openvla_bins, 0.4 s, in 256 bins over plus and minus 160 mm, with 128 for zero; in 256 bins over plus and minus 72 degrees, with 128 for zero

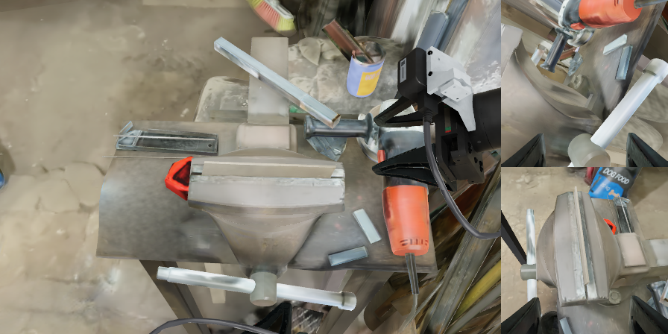R 149 -26 528, -79 18 58, 14 -87 47, 60. L 51 200 602, 41 -61 67, 41 78 46, 54. Camera 716, 0 -54 -84

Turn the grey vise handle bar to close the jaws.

127 128 128 128 127 128 157 128 128 128 127 130 125 139
